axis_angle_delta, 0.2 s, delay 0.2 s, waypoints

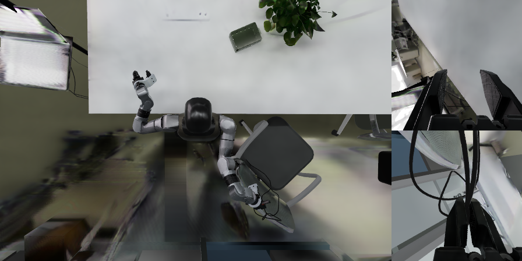R -417 -321 289, -54 -65 -54, 47 -76 44, 4. L 259 332 155, 68 34 -65, -60 -25 -76, 41. Camera -4 17 1333, -3 0 -100, 0 -100 0

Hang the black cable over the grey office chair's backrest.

right position: -6.2 7.0 -4.3; rotation: 0.25 0.40 -0.88 9.4; gripper: 0.0
left position: 0.0 0.0 0.0; rotation: -0.54 0.34 0.77 0.4; gripper: 4.1
